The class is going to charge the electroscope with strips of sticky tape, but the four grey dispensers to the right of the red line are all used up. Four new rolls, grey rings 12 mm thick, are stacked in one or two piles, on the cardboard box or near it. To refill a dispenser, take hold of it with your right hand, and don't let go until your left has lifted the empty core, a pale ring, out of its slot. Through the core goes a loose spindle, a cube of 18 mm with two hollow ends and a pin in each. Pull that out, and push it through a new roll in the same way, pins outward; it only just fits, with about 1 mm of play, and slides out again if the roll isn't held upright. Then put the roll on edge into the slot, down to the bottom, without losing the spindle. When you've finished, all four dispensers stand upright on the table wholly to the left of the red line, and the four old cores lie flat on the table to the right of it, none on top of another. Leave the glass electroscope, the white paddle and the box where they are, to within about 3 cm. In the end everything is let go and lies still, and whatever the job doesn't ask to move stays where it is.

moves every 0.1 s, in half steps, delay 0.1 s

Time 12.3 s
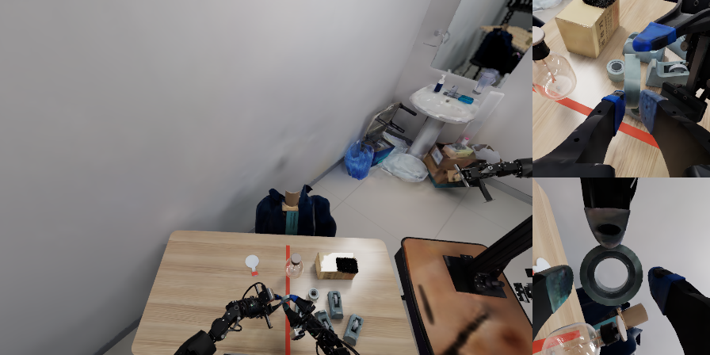C547 R517773339427479565539409515060e574758261 L514773337586540533536500407011e435742280

hold
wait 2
R504500492
R507500484
R512502471498502502500
R518502465494506504500
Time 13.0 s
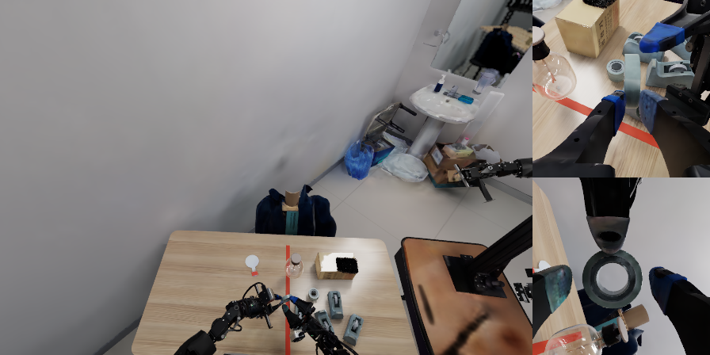C547 R517773336427479564540410516061e574758259 L514773337586540533536500407011e435742280

R519504475486512509500 L496504500
R517504487479518515500e481498453 L494508498500498502490e490486505
R514502497475522517500e471500453 L486516493498496504490e486482501
R512504501473524520500 L477520489496496506490
R510502499473524521500 L471526488496494506490
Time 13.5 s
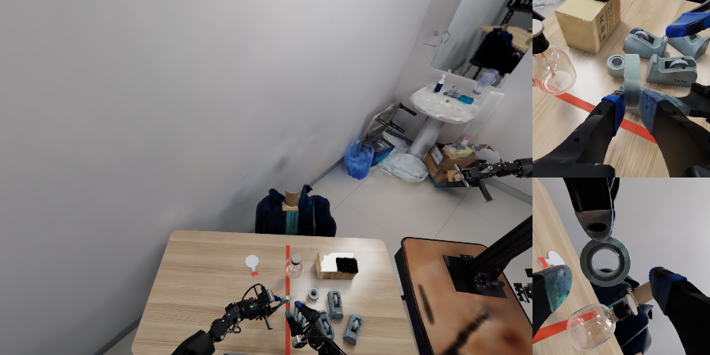C547 R521774332437483575550417523061e573756250 L512775336584541535538501407011e434740280

R514504501473524521500 L467536482494494508490
R512504501473522521500 L461542476493494510490
R512504501471522520500 L459544476493494510490
R510502501473524520500 L457546476493492510490
R510502499473524521500 L459546476493492510490
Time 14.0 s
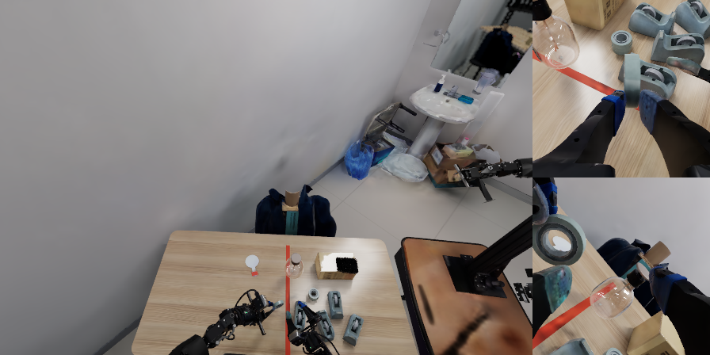C547 R523775333455493589568433529061e568755243 L505782333580547538542500409011e431736276

R512504501473522521500 L459546476493494512490
R512504501473522520500 L459546476493494512490
R512504501473524520500 L457544476493492510490
R512506499473524521500 L457544474493492510490
R512518497473524521500 L459544474493492510490
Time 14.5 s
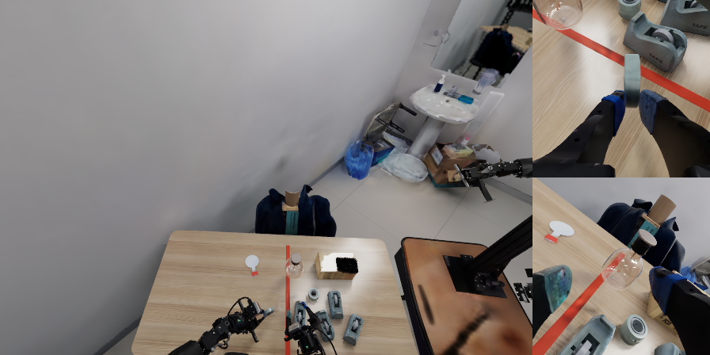C547 R526777333473509596584453528061e562754238 L495791329573555540548500412011e429733273

R514530497473522521500 L459544474493494510490
R514546493471522522505e492502502 L459544474493494510490
R512550493473524521505e494506508 L457544476493492510490
R504550494475524521505 L459544476493492510490
R502546498477528523500 L459544474493494510490
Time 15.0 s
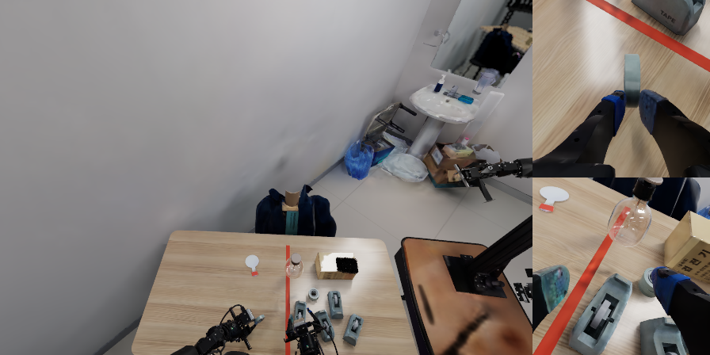C547 R531788331486531594593473523065e559753236 L486801324566563542554500416011e428732271

R506552500473534527500 L461540476495494510490
R510566497466540532500e475514521 L465534480494494508490
R512574497462544534500e477516525 L477526483496496506490
R516586495456548538505 L483520487496498504490
R518596493452552541505 L487514489496498502490
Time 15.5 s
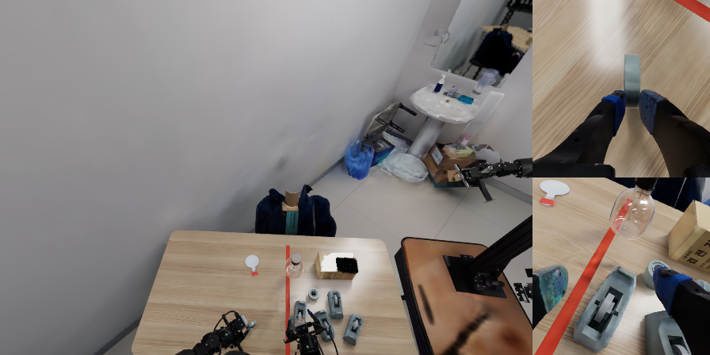C547 R531789330486532594594474523068e559753236 L478808321559569543557501418011e428732270

R520604493448556543500e476522533 L489512491
R520610491446558545500e476522535 L493510490498498502490
R522616491442560547500 L493510490
R522616491442560547500 L497508490
R523622489439562549500e478524541 L498508492
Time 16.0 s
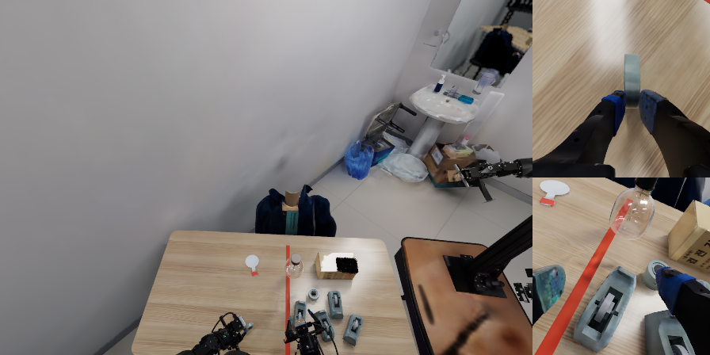C547 R531789330486532594594474523071e559753236 L475810320557570543559502419011e428732270

R525628489437566552500e476526543 L498508492498498500490
R525632487435566554500 L496508492
R525634487435566554500 L498506492
R525634487435566554500e476526545 L500504494
R525632489435566554500e476526545 L502502496
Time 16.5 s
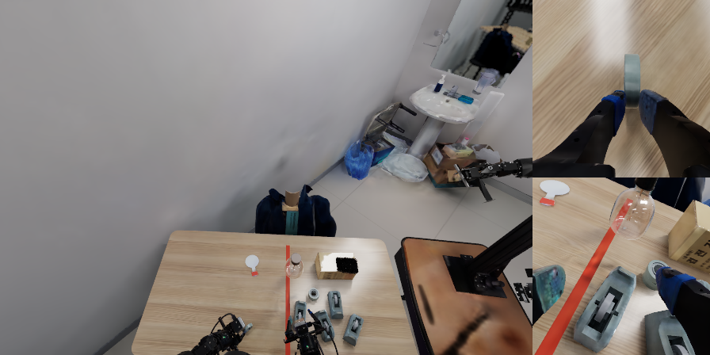C547 R531789330486532594594474523071e559753236 L474812319556571543559502419011e428732270

R525634487435566554500 L504502496
R525634487435566554500 L502502494
R525634487435566554500e476526545 L502502496
R525634487435566554500e476526545
R525634487435566554500
R525632487435566554500
R525634487435566554500e476526545
R525634487435566554500e476526545
R525634487435566554500
R525634487435566554500
R500500500500500500500
hold
R498490502
